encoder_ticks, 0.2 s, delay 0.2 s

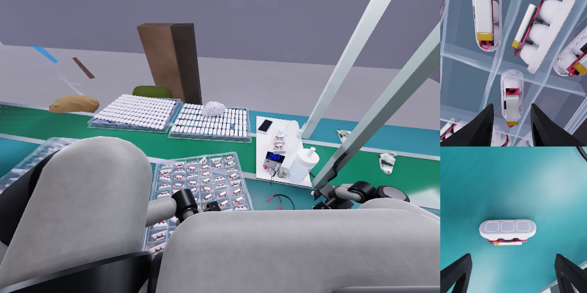R joints 41 54 35 -120 -44 -37 -77, 309 -392 68, 2 -2 -100, 87 50 1, 71. L joints -10 60 -64 -127 18 68 0, 242 160 47, 1 -2 -100, -89 -45 0, 32. Torso joints 706. Base. Camera 60 62 705, 69 -1 -72, -2 -100 0
2513,2662,2445,679,1544,1632,1169,71,1939,2729,1315,599,2251,2826,2045,32,706,0,0,2048

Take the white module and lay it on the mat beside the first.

2516,2662,2443,679,1544,1632,1168,72,1940,2731,1314,599,2251,2826,2046,33,706,0,0,2048
